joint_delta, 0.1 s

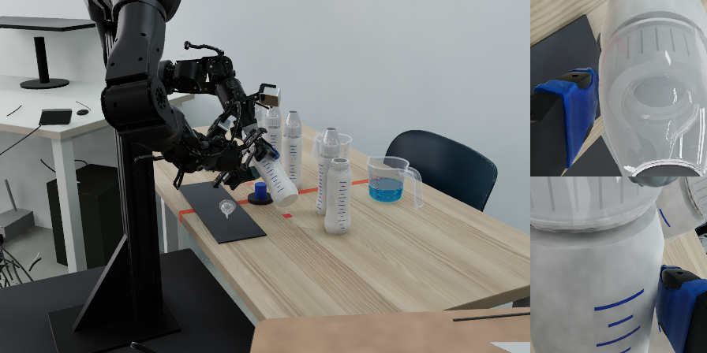R joints -24 43 -39 100 -28 -31 -9, 229 -127 130, 91 26 -32, 41 -50 77, 46. L joints -15 -15 39 94 -67 10 62, 225 -77 166, 4 -79 -61, -35 -58 73, 43. Camera -270 -1127 508, 42 84 -34, 90 -45 0

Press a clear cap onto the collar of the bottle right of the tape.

R501497496498500493515481 L497507502493501503502483
